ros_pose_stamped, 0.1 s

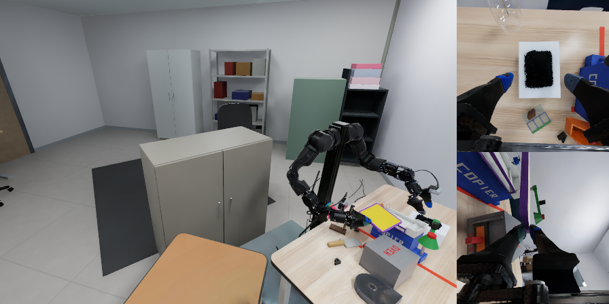R 306 -158 182, 79 62 -1, 15 -18 97, 8. L 412 245 137, 64 1 -77, 1 -100 0, 95. Camera 590 -1112 843, -76 52 -39, 56 83 0
right_pose: {position: {x: 0.3058, y: -0.1581, z: 0.1823}, orientation: {x: 0.381, y: 0.598, z: 0.666, w: 0.233}}
right_gripper: {position: 0.0079}
left_pose: {position: {x: 0.4118, y: 0.2451, z: 0.1367}, orientation: {x: -0.940, y: -0.007, z: -0.342, w: 0.001}}
left_gripper: {position: 0.0945}

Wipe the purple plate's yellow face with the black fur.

right_pose: {position: {x: 0.3102, y: -0.1592, z: 0.1770}, orientation: {x: 0.330, y: 0.626, z: 0.658, w: 0.259}}
right_gripper: {position: 0.0000}
left_pose: {position: {x: 0.4129, y: 0.2433, z: 0.1366}, orientation: {x: -0.939, y: -0.005, z: -0.344, w: 0.000}}
left_gripper: {position: 0.0946}
